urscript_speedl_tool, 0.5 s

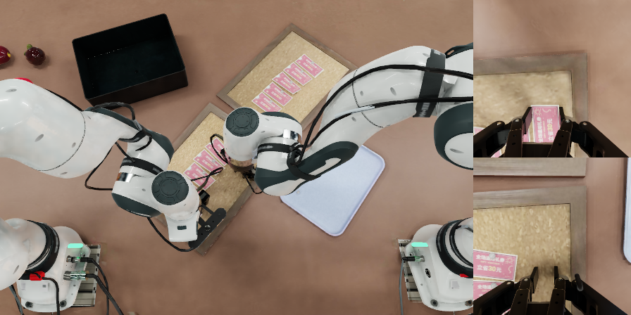R -1 1021 321, -1 100 0, 78 1 -63, 29. L -140 1022 185, 0 100 1, -66 1 -75, 46. Camera 1038, -1 94 34, 100 1 0

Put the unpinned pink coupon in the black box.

speedl(in_tool([0.000, 0.000, 0.000, 0.00, 0.00, 0.00]), a=5) # right
rq_move(173) # right
speedl(in_tool([0.003, -0.003, -0.043, 0.03, -0.01, 0.02]), a=5) # left
rq_move(238) # left
